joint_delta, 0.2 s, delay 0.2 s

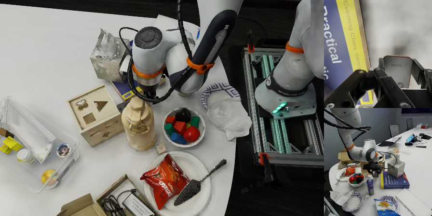R joints 1 16 3 -144 -14 163 -12, 472 29 54, 4 -6 -100, -46 89 -8, 46. Camera 398 478 848, 2 -45 -89, -100 -5 0

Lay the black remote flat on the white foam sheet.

R483459520484533466472460
